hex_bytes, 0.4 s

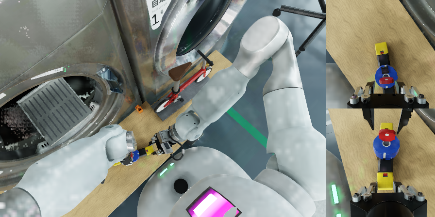R -57 918 95, -48 86 -18, -36 -1 93, 36. L -138 831 64, 0 100 -3, -15 2 99, 46. Camera 1180, 0 95 31, 100 0 0

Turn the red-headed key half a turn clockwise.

802803800800800800C9AA446F97837B37806F79A0
